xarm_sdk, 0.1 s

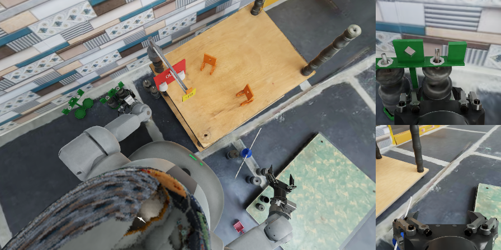R 427 -328 240, 79 23 -57, 26 -97 -2, 97. L 204 621 56, 6 81 -58, 100 -7 0, 58. Camera 128 8 1257, 16 14 -98, 67 -75 0
right.set_servo_cartesian([427.5, -327.8, 239.7, -177.9, -55.4, 13.4])
right.set_gripper_position(850)
left.set_servo_cartesian([203.9, 621.4, 56.0, -179.9, -54.8, 86.0])
left.set_gripper_position(514)

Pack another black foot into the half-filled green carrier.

left.set_servo_cartesian([203.9, 623.0, 55.9, -180.0, -54.4, 86.1])
left.set_gripper_position(158)
